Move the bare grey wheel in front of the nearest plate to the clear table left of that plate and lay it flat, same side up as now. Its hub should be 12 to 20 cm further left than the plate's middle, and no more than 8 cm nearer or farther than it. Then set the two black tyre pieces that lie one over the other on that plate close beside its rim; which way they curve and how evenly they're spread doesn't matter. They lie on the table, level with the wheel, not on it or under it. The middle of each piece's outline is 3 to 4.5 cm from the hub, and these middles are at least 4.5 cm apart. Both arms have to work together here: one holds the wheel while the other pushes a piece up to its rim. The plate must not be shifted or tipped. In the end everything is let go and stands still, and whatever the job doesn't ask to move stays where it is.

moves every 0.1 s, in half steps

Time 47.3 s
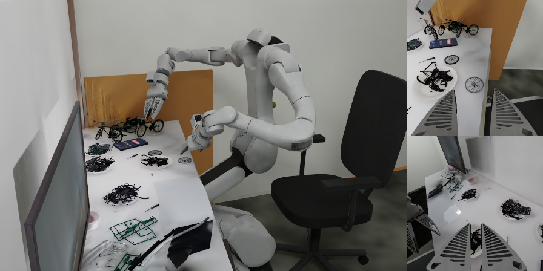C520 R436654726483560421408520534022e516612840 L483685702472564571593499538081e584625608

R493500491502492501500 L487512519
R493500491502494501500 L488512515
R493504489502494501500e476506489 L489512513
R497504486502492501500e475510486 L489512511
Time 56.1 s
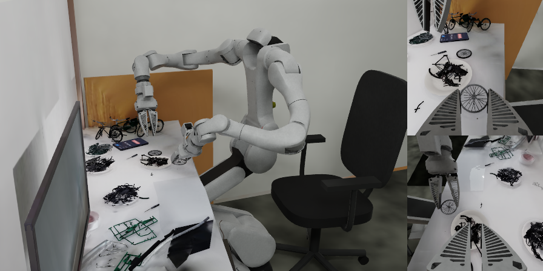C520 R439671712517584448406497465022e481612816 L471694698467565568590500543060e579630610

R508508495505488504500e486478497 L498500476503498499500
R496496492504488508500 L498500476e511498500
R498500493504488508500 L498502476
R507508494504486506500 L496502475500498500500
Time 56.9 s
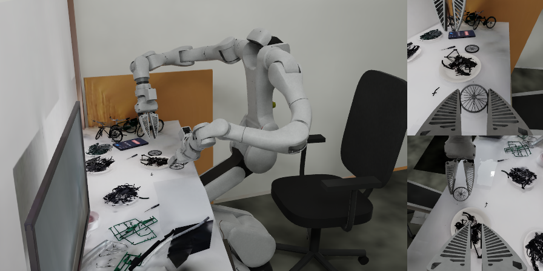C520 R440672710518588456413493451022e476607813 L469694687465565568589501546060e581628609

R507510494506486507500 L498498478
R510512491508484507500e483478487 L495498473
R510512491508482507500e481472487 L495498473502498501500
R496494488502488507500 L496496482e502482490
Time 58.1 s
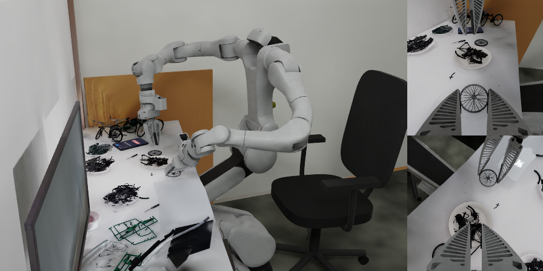C520 R445681706513598482442493419022e466599800 L466697674463565567587500549060e581623606

R512514490508478507500e480460473 L499506497e494488493
R497500484507480511500 L498502495
R502508488510476512500 L498504499
R510514491510478508500 L499506502
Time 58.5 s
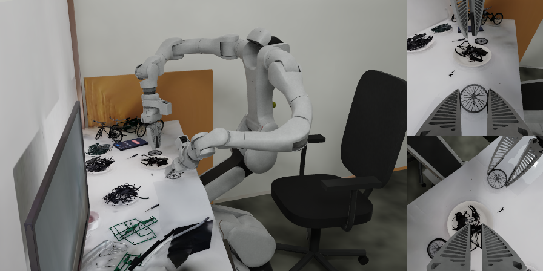C520 R445682704508599490455494411022e463594794 L466699673463565567587499549060e580622605

R509516493508480507500e487466472 L497504501
R506518496510480508500e485458471 L497504501
R498504489507480509500 L497504501
R499504491505484508500
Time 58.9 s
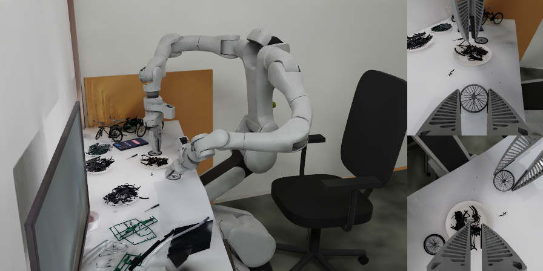C520 R446685702503600496467497406022e461588789 L466700673463564567587499549060e580623606

R505512498505490504500e494470483 L497502501
R508514501504492501500e493464485
R498504493501494503500 Le498490495
R500506494501494503500 L498500499e498490495
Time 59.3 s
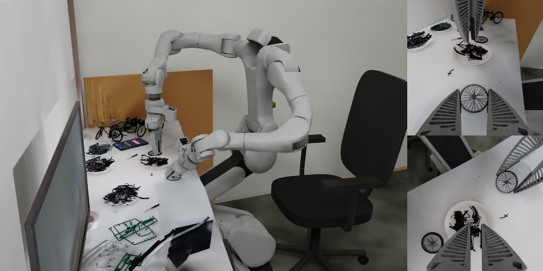C520 R447687702501600498472499404022e460584786 L466700673463564567587499549060e580623606

R504512500 L497498497
R504512501502496501500e497466484
R504512501502494501500e496458482 L500500504
R494498493501494503500 L500500504
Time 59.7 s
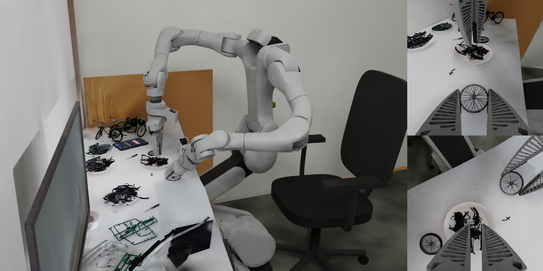C520 R447689702500600500474500403022e459580783 L466700673463564567587500549060e580622605

R500502496 L500500504
R504508501
R505510504e499476491
R506512502e500472489 L500502500
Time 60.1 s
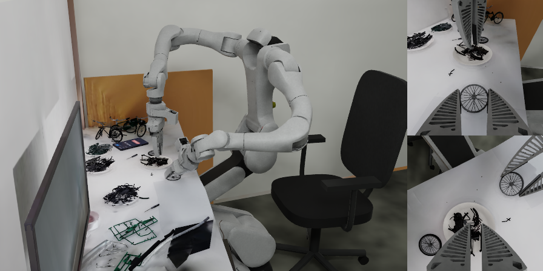C520 R448690702501600500474500403022e459578782 L466700673463564567587500549060e579622605

R498502495
R501504498
R503508503
R506510502e500486494
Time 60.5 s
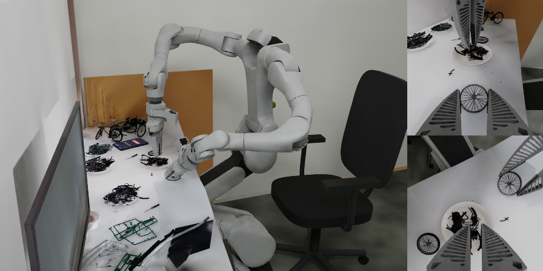C520 R447690701500600500475500403022e459576781 L466701673463564567587500549060e579622605

R506512502e499482491 L500502500
R501506498
R500504500
R503506503
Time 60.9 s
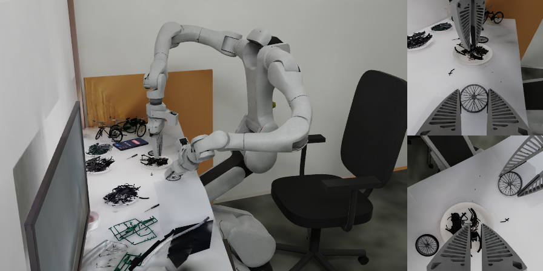C520 R447691700500600500475500403022e459574779 L466701673463564567587499549060e579622605

R503506503
R503506503
R503506503
R503506503
R504504501
R504502501
hold
R506506500
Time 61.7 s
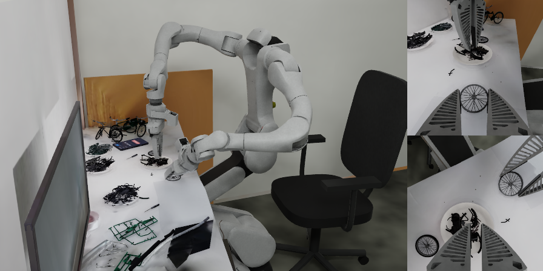C520 R448691701500600500475500403022e459574779 L466701673463564567587499549060e579622605

R511510500
R513510500
R509510499499500502500
R507508498
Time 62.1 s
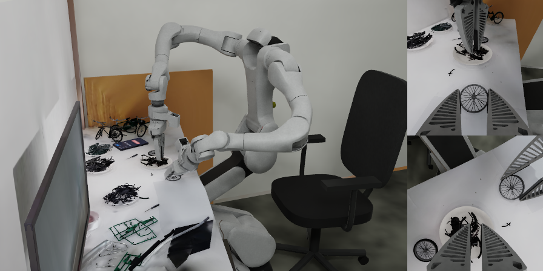C520 R450693700500600499475500403022e459574779 L466701673463564567587499549060e579622605

R504508500e499492491
R502508501502498501500e500492489
R499504497
R499502497
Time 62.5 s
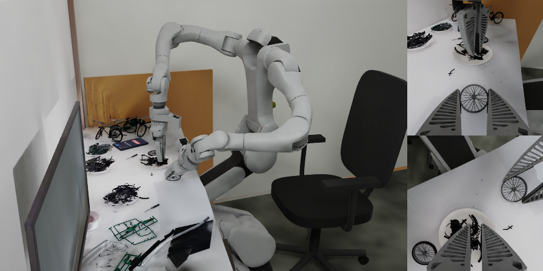C520 R451695700500600500476500403022e459574778 L466701673463564567587499549060e579622605

R500504500
R500506500
R500506500
R497506501
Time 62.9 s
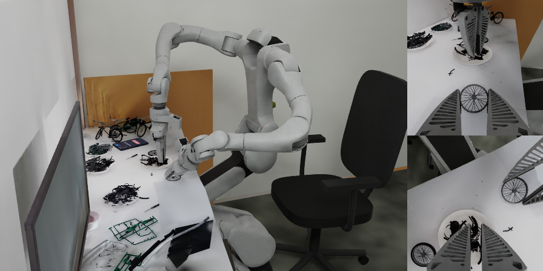C520 R451695700500600500477500403022e459574777 L466701673463564567587499549060e579622605

R496506500
R496506500
R496506500
R495506502
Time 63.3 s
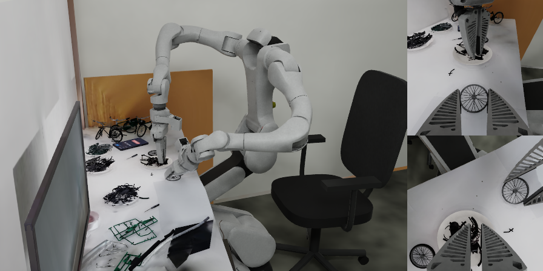C520 R452696700501600500477500403022e459575777 L466701673463564567587499549060e579622605

R493506502
R493506502
R496506500
R496506500
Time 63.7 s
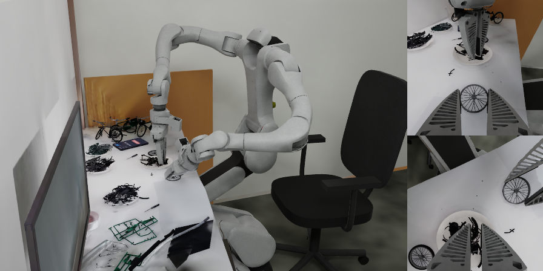C520 R452698700501600500477500403022e459575777 L466701673463564567587499549060e579622605

R496504500
R493502502
R493502502
R496502500
R496500500
hold
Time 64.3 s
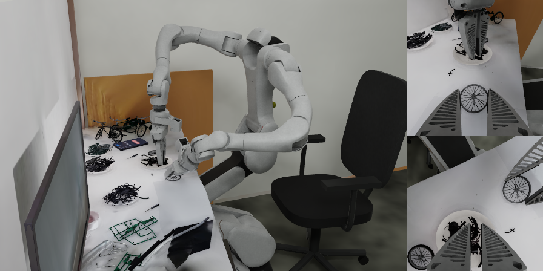C520 R451698700500600500477500403022e459575777 L466701673463564567587499549060e579622605

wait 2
R500500500500500500495
R500500500500500500495
R500500500500500500494
R500500500500500500495
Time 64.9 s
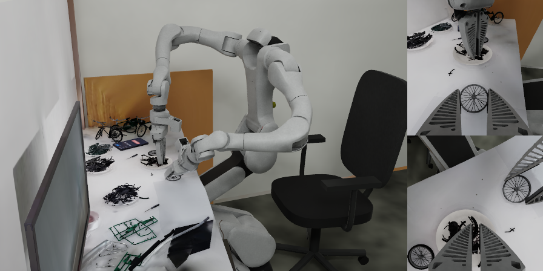C520 R451698700500600500477500403015e459575777 L466701673463564567587499549060e579622605

R500500500500500500495
R500500500500500500495
R500500500500500500495
R500500500500500500495
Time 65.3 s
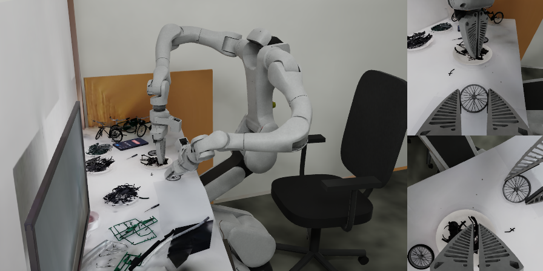C520 R451698700500600500477500403007e459575777 L466701673463564567587499549060e579622605

R500500500500500500495
R500500500500500500495
R500492500500500500507
R500486500
R500476500
R500468496
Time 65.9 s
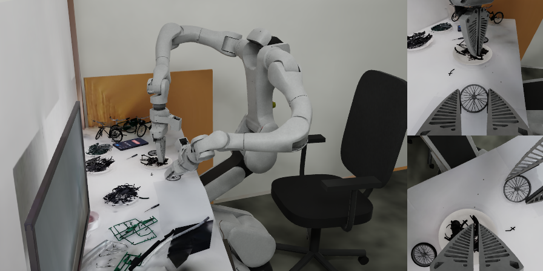C520 R451697701500600501477501403007e459575777 L466701673463564567587499549060e579622605

R500474494
R500486494
R501492496
R501494496
R501494496
R502494494
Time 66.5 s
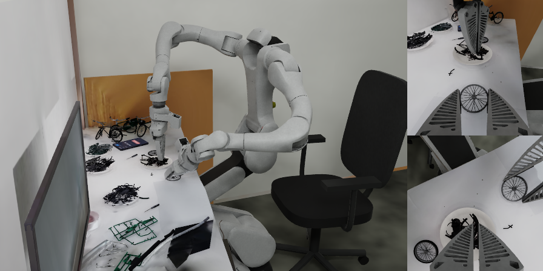C520 R451694701500600500476500403007e459573778 L466701673463564567587499549060e579622605

R501494496
hold
hold
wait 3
R510502491
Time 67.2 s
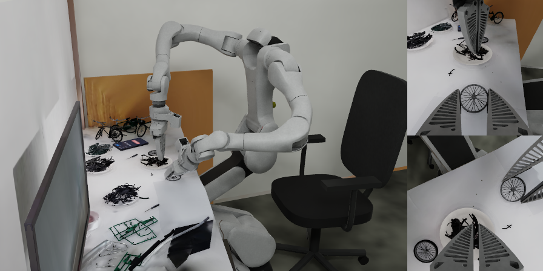C520 R451693700500600500477500403007e459573777 L466701673463564567587500549060e579622605

R519504484
R522506481
R521508482
R522508481
